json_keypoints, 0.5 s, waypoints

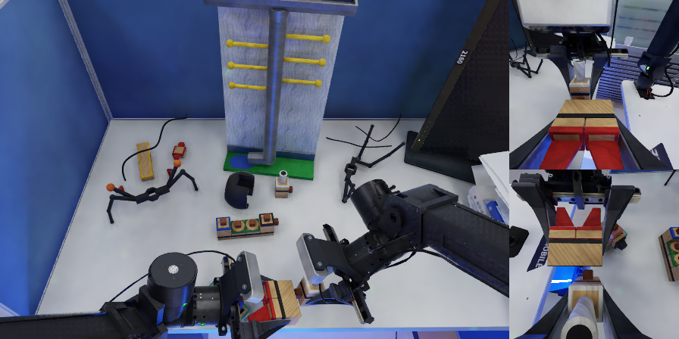R 221 -106 119, -19 69 -70, 98 15 -12, 31. L 199 -49 131, 11 -96 -26, -98 -14 12, 63. Camera -2 2 703, 65 -3 -76, -3 -100 1
{"right": {"points": [243.8, -189.1, 202.3, 195.5, -110.0, 121.8, 245.7, -102.4, 115.5]}, "left": {"points": [185.8, 66.6, 161.2, 158.1, -54.7, 135.7, 239.5, -42.8, 125.4]}}

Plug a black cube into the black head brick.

{"right": {"points": [245.4, -184.9, 203.3, 212.7, -103.3, 121.1, 232.3, -100.3, 118.7]}, "left": {"points": [185.7, 66.5, 161.2, 178.3, -51.7, 133.0, 219.3, -45.7, 127.8]}}
